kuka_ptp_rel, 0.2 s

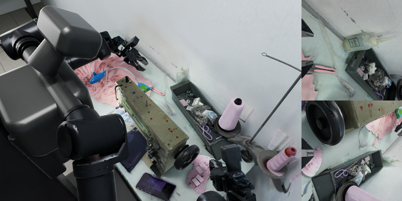R joints 32 -43 -37 -115 -10 21 80, 318 -408 249, 35 64 -68, 88 -47 1, 0. L joints -8 28 -5 -89 -9 21 -60, 507 252 132, 47 -62 -63, -84 -53 -10, 40. Camera -43 -500 1012, 38 48 -79, 78 -62 0

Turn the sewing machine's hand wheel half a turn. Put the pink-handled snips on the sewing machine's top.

R: PTP_REL {A1 1.72, A2 0.00, A3 -0.72, A4 -0.33, A5 0.24, A6 -2.39, A7 1.56}
L: PTP_REL {A1 -0.29, A2 -0.44, A3 -2.05, A4 1.69, A5 -0.79, A6 -2.40, A7 0.06}
